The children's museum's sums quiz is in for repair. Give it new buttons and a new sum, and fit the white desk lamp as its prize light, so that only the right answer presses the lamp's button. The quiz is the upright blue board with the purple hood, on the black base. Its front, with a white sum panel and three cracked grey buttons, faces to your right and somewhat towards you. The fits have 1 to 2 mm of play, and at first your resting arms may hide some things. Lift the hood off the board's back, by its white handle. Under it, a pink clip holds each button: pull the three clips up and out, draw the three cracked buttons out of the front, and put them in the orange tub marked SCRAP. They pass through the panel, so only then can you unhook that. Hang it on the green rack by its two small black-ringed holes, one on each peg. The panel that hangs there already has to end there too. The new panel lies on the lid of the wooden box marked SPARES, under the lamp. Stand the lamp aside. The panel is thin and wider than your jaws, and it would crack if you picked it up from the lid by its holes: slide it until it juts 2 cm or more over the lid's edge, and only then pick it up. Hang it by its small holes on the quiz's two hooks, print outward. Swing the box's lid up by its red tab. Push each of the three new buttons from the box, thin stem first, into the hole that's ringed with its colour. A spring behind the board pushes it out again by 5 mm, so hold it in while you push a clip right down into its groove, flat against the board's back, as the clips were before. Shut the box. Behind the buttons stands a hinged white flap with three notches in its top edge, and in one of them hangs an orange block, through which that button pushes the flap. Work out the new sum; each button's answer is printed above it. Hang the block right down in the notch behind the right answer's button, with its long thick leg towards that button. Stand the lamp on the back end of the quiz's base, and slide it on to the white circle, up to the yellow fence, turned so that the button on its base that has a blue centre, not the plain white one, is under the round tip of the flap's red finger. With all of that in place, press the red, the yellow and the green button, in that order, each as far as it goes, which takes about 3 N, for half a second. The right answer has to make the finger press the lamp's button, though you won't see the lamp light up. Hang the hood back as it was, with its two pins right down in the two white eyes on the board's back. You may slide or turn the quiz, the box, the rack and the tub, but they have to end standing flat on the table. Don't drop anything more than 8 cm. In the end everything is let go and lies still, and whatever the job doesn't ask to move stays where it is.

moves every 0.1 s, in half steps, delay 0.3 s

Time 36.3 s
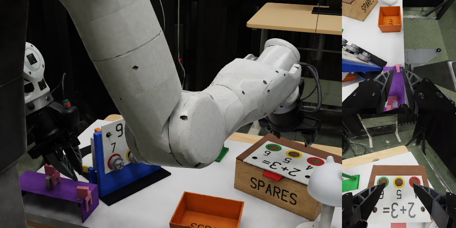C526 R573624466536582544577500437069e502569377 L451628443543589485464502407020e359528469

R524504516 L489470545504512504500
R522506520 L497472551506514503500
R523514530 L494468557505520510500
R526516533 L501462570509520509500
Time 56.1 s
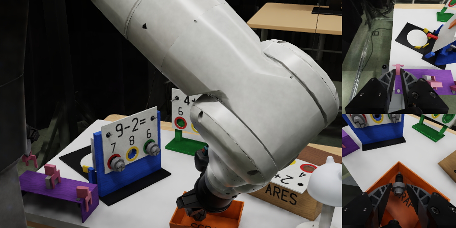C526 R516648432476582552591500542045e521546338 L415633466515588545594500467009e335543445

R495442509502498502500 L498520496
R499448506 L502510498
R486474522506492503500 L500506498500502500514
R473484549513488509500 L500504498500502500512
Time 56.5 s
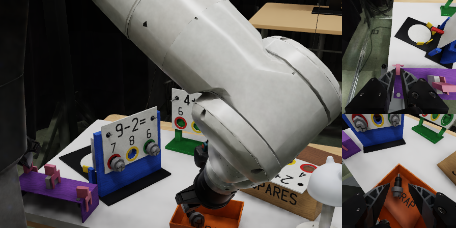C526 R515642434475581553591501542045e522545338 L415640466515588545594500467009e337545445

R475482567517488510500 L500502496498502500508
R478484573519488510500 L500488496
R474488575519488510500 L500472498
R476488575519488510500 L500466504
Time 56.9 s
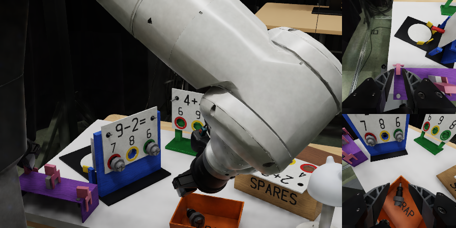C526 R511638440466576556587502549045e523545340 L415640466515588544594500466020e337545445

R474486577519488512500 L503460506
R476488573519488510500 L500456504
R477488567517490508500 L502458504
R483490550513494507500 L500468504
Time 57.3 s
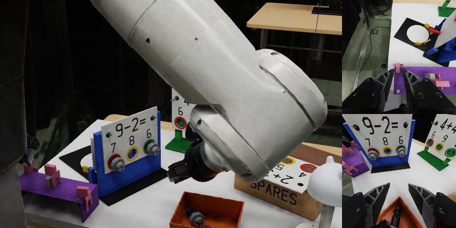C526 R505637453455565561582503558045e521552348 L414635465515589543594500466020e336543445

R486490542511494505500 L501484506e493498493
R487494534509494505500 L500494504e495502492
R489494531507496505500
R491496527504496504500
